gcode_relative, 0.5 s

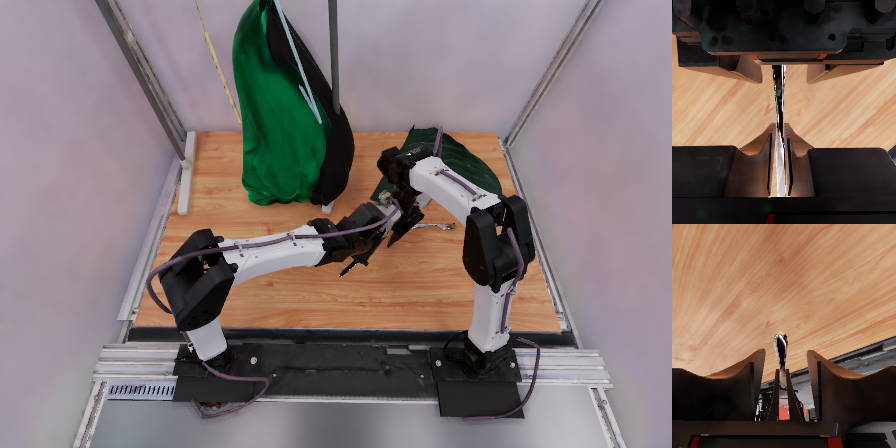R 305 -101 93, -7 6 -100, -71 -71 1, 50. L 264 -54 97, 47 -44 -76, -71 -71 -3, 10. Camera -111 12 859, 51 2 -86, 2 -100 -1

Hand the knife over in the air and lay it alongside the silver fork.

T1 G91 G1 X0.5 Y-0.1 Z-0.2 A0.0 B0.0 C0.0 S50.3
T2 G91 G1 X-0.3 Y0.1 Z-0.2 A0.2 B0.1 C0.0 S0.0
